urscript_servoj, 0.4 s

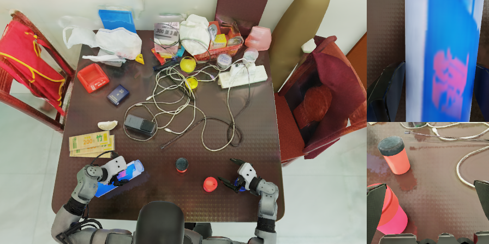R joints -10 -49 -17 -3 33 22 72, 268 -195 109, 47 80 -36, 83 -55 -13, 81. L joints -18 79 6 -25 -34 58 -65, 229 192 90, 19 -52 -84, -87 -48 11, 57. Camera 76 -40 1108, 35 2 -94, 6 -100 0
servoj([-0.1805, -0.8603, -0.3022, -0.0504, 0.5847, 0.3777, 1.2556]) # right
rq_move(2) # right
servoj([-0.3057, 1.3826, 0.1026, -0.4420, -0.5948, 1.0151, -1.1332]) # left
rq_move(76) # left

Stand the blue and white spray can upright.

rq_move(0) # right
servoj([-0.1380, 1.2367, 0.3901, -0.4369, -0.6274, 0.9009, -1.1475]) # left
rq_move(203) # left
